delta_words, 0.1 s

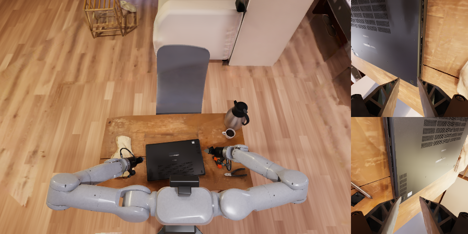R 195 1273 429, -66 68 31, -74 -67 -11, 26. L -223 1274 382, 48 76 44, -83 55 -5, 25. Camera 1374, 0 88 47, 100 1 0

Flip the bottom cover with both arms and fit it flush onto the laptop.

done
